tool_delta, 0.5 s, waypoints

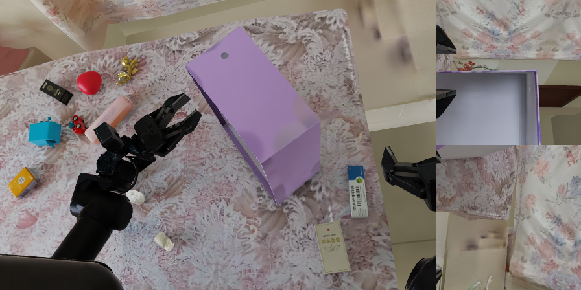R 146 618 193, -15 57 80, 98 -1 19, 107. L -267 719 335, 83 -11 55, 55 -1 -84, 43. Camera 890, -26 91 31, 96 27 0

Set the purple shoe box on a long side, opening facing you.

L499501560500500500499
